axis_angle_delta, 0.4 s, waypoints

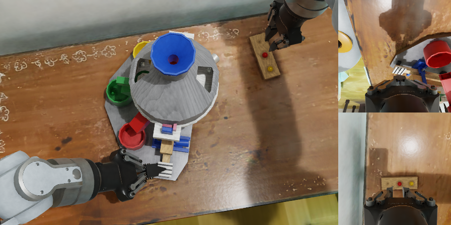R 645 -201 58, -1 10 -99, -97 -26 -1, 22. L 381 24 57, 15 -68 -72, 97 23 0, 0. Camera 308 -7 864, 23 2 -97, 0 -100 -2

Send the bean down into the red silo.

right position: -0.6 -0.1 -3.7; rotation: 0.00 0.99 0.13 0.3; gripper: 2.2
left position: 0.0 0.0 0.0
